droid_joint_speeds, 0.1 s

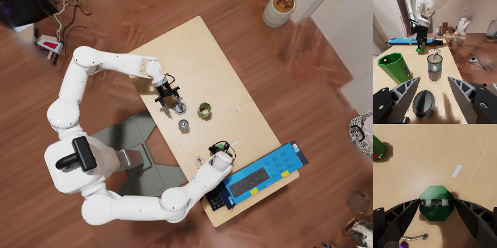R joints 2 -63 -47 -52 98 33 23, 584 -220 40, 26 20 -94, 60 -80 -1, 70. L joints 23 -33 1 -81 -55 -6 -53, 445 106 136, 8 -86 -50, -100 -9 -1, 60. Camera 388 -162 1407, 6 12 -99, 90 -43 0

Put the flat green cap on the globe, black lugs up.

[0.49, 0.17, 0.00, -0.55, -0.01, 0.23, -0.03, 0.33, 0.00, 0.00, 0.00, 0.00, 0.00, 0.00, 0.00, 0.28]
